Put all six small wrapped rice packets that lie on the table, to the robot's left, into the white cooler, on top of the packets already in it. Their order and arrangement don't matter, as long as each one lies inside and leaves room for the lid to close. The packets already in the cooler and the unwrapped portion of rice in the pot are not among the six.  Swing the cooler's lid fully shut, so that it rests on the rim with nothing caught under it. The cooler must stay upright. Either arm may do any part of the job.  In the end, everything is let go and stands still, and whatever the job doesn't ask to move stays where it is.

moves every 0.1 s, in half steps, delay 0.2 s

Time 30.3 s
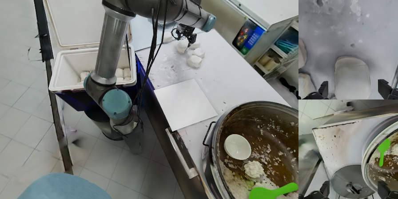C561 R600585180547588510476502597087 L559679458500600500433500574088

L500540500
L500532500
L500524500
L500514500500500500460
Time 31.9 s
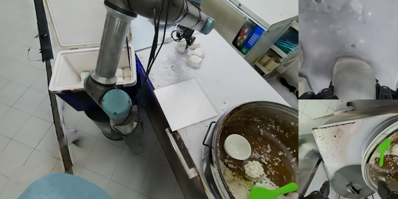C561 R600585180547588510476502597087 L559682458499600499433500574064

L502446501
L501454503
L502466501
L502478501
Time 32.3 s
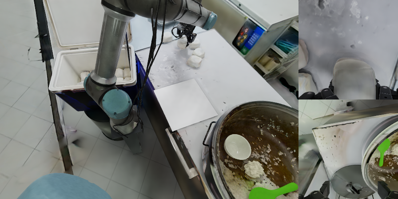C561 R600585180547588510476502597087 L559676458499600499433500574064

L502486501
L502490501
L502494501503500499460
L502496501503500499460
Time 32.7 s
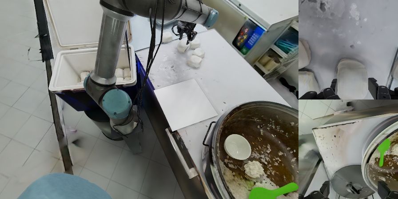C561 R600585180547588510476502597087 L559673458499600499433500574056

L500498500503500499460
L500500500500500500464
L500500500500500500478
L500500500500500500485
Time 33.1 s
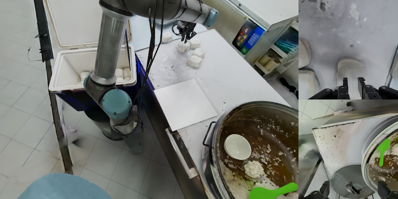C561 R600585180547588510476502597087 L559672458500600500433500574019

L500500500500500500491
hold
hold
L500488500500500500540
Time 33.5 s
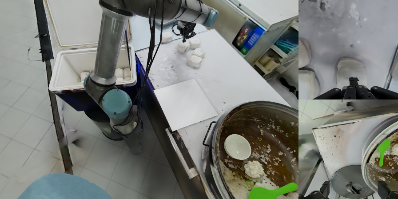C561 R600585180547588510476502597087 L559672458500600500433500574000

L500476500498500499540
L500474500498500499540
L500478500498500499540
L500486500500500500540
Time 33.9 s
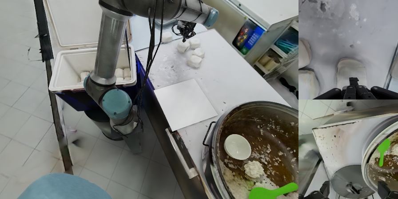C561 R600585180547588510476502597087 L559671458500600500433500574005

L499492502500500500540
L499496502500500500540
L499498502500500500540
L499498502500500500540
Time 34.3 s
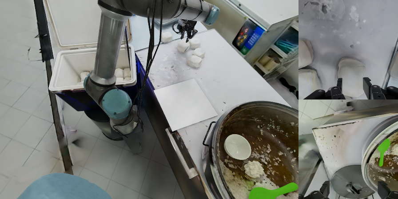C561 R600585180547588510476502597087 L559669458500600500433500574043

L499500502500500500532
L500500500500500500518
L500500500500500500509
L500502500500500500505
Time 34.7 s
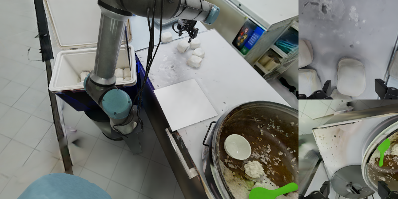C561 R600585180547588510476502597087 L559669458500600500433500574081

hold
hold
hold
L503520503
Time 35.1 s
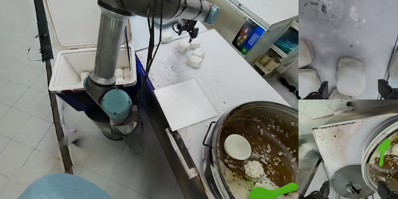C561 R600585180547588510476502597087 L559669458500600500433500574088

L510556508500506500500
L511576511500508500500
L509568510500508500500
L506550507500506500500
L501530503
L500518500
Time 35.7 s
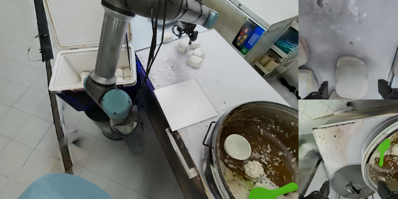C561 R600585180547588510476502597087 L560675459500600500434500576088

L500510500
L500506500
hold
hold
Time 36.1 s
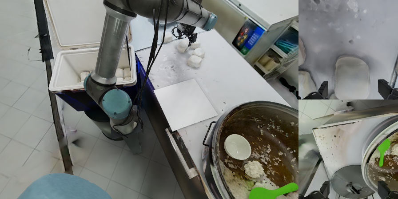C561 R600585180547588510476502597087 L561678460500600500435500576088

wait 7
L500510500
L500522500
L500534500
L498546499
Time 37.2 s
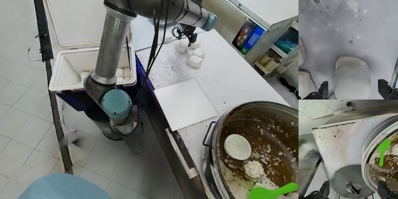C561 R600585180547588510476502597087 L561679460500600500435500576088

L499552497
L499546497
L499538497
L499530497
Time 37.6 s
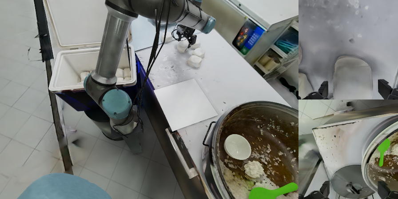C561 R600585180547588510476502597087 L561683460501600500435500576088

L499518497499500502460
L499510497499500502460
L499504497499500502460
L498500499
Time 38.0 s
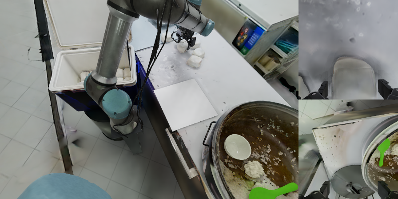C561 R600585180547588510476502597087 L561686460500600500435500576088

L500496500500500500460
L501494498500500500460
L501484498500500500460
L501472498500500500460
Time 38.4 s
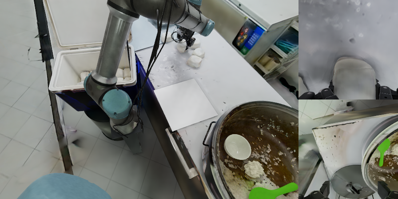C561 R600585180547588510476502597087 L560686460500600500435500576064

L500462500500500500460
L500456500
L500452500
L500450500
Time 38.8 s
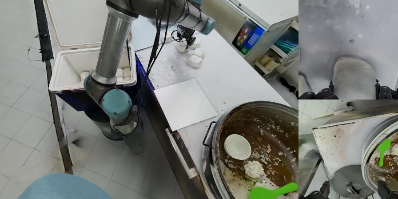C561 R600585180547588510476502597087 L560683460500600500435500576064

L501450498
L501450498
L502460501
L502472501
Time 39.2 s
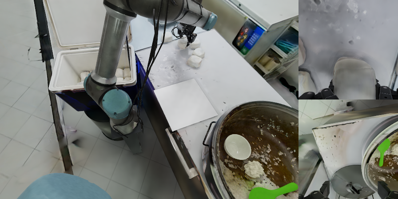C561 R600585180547588510476502597087 L560677460500600500435500576064

L502482501
L500490500
L501496498
hold
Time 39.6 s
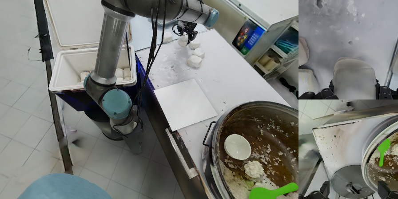C561 R600585180547588510476502597087 L560673460500600500435500576064

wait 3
L486494498500498500490
L444478498500486500490
L383452494500468500490
L307426484500448500490
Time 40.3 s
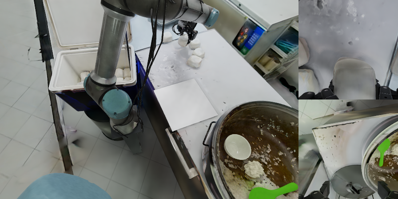C561 R600585180547588510476502597087 L560673459500600500435500576064

L237406461500426500490
L277424463500438500490
L237420435500426500490
L304444446500444500490
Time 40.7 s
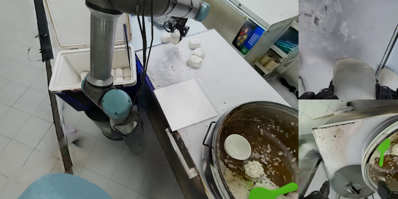C561 R600585180547588510476502597087 L540665458500600500422500562064

L259442412500428500490
L318458428500444500490
L269458388500428500490
L238466349500414500490
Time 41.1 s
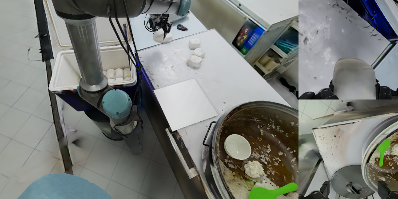C561 R600585180547588510476502597087 L513656451500600500408500539064

L284476368500428500490
L270488334500418500490
L337496376500440500490
L327506348498430499490
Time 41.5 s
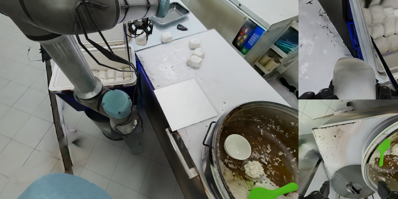C561 R600585180547588510476502597087 L485651436500600500400500508064

L330518331498426499490
L334528318498422499490
L356534327500428500490
L393532362500444500490
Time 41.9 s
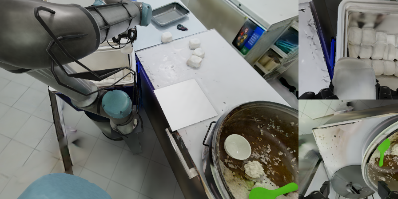C561 R600585180547588510476502597087 L463652418500600500402500479063

L433524407499462502490
L462516445499478502490
L480510470499488502490
L491506485
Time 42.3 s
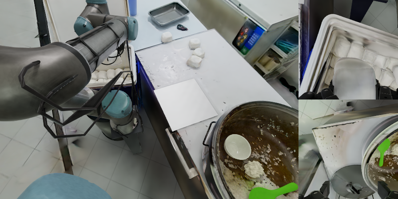C561 R600585180547588510476502597087 L449655401500600500410500456063

L494502493
L497502497
hold
hold
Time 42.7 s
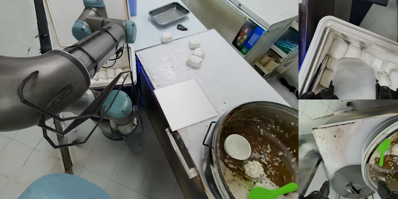C561 R600585180547588510476502597087 L447656398500600500412500453063

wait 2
L495506507
L482524518
L459550535
L433584550
L403618557
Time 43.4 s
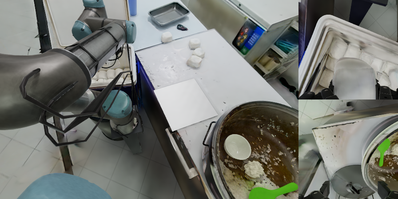C561 R600585180547588510476502597087 L446657399499600500412500452063

L375650554
L353674540
L340688520
L339690496
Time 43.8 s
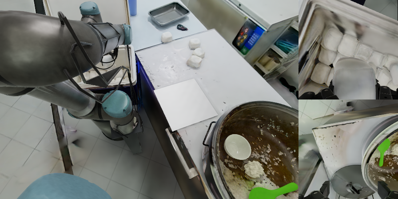C561 R600585180547588510476502597087 L436670405499600500412499452063

L350680474
L372656464
L405618462
L440578473
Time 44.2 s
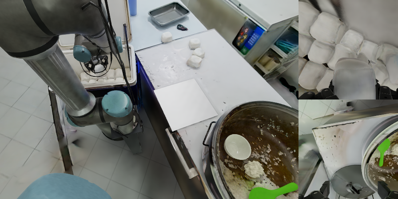C561 R600585180547588510476502597087 L417692406499600500412499452063

L466544483
L484522491
L493510497
L496504498
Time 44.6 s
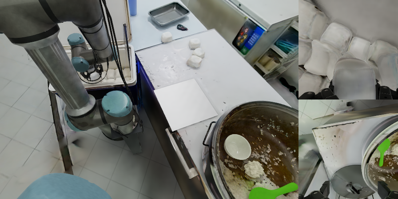C561 R600585180547588510476502597087 L408703403499600500412499452063

hold
hold
hold
L502506501
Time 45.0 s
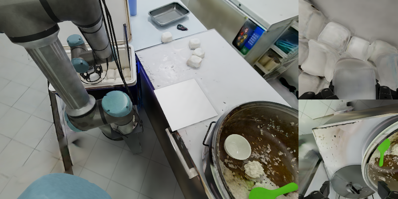C561 R600585180547588510476502597087 L407704402499600500412499452063

L502510501
L502514501
L502514501
L502514501
L500514500
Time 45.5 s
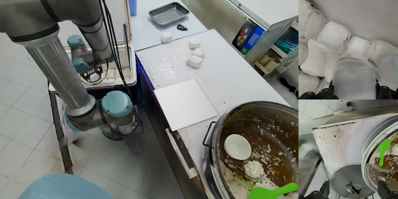C561 R600585180547588510476502597087 L407705402500600500412500452063

L500512500
L500512500500500500525
L500510500500500500525
L502508501500500500525
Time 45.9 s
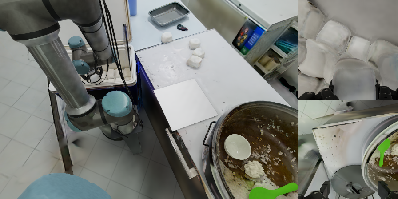C561 R600585180547588510476502597087 L407707402500600500412500452063

L500504500500500500525
L500492500500500500525
L500480500498500499511
L500480500
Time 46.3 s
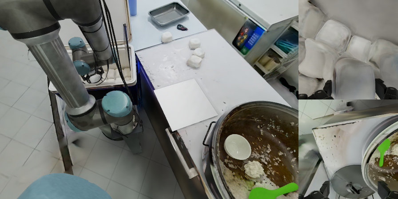C561 R600585180547588510476502597087 L407708402500600500412500452083

L499482502
L501488503
L501494503
hold
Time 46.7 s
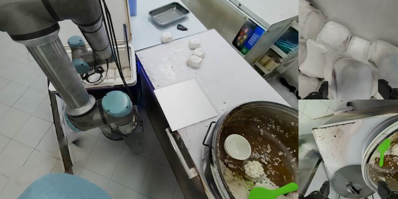C561 R600585180547588510476502597087 L407706402500600500412500452088

hold
hold
hold
hold
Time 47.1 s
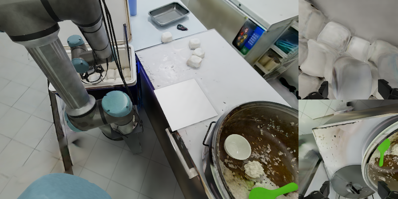C561 R600585180547588510476502597087 L407705402500600499412500452088

L504494502
L516476509
L536448517
L559414525
L585382529
L607352525
L625332513
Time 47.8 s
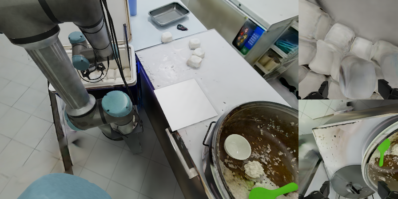C561 R600585180547588510476502597087 L411700404500600499412500452088

L635318494
L640314472
L635318448
L625328429
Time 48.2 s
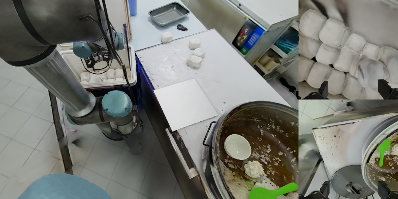C561 R600585180547588510476502597087 L425681407500600500412500452088

L608348417
L588370413
L566398419
L545428434
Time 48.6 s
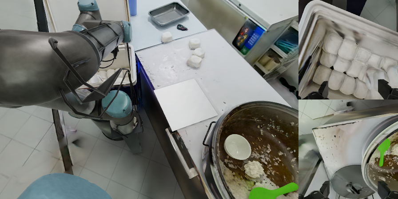C561 R600585180547588510476502597087 L441660400500600500412500452088

L527454455
L513474473
L506486485
L503494493
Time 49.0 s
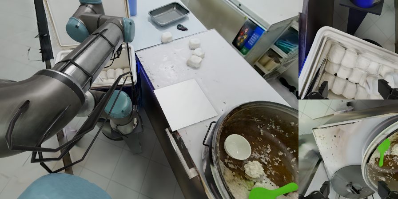C561 R600585180547588510476502597087 L447650392500600500412500452088

L502496496
hold
hold
hold
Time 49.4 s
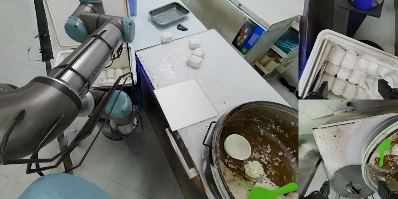C561 R600585180547588510476502597087 L448648391500600500412500452088

L502498505500504500500
L509492521500510500500
L522482546500522500500
L537472578500536500500
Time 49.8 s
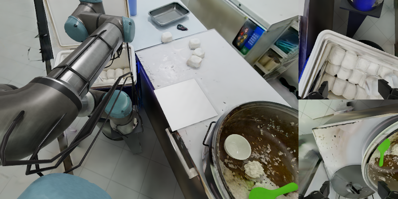C561 R600585180547588510476502597087 L448648391500600500412500453088

L555464612502552501500
L574460644500566500500
L593462671500580500500
L615468698500590500500
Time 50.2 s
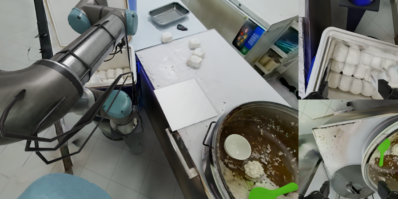C561 R600585180547588510476502597087 L452645399500600500406500465088

L635480717500600500500
L610490672500578500500
L627504679500584500500
L643520686500588500500
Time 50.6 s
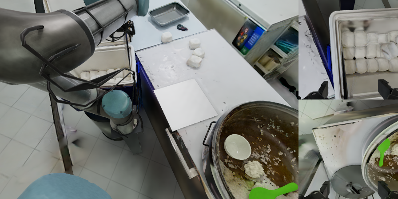C561 R600585180547588510476502597087 L464640421500600500400500500088

L669538703500598500500
L638536662500580500500
L653554664500584500500
L662570661500586500500
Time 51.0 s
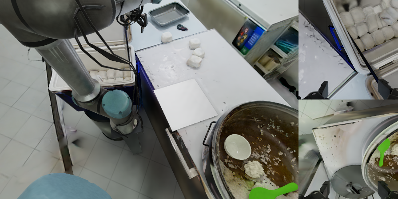C561 R600585180547588510476502597087 L481642443500600499407500536088

L680588666500592500500
L643576629500572500500
L647586620500572500500
L645592609500570500500
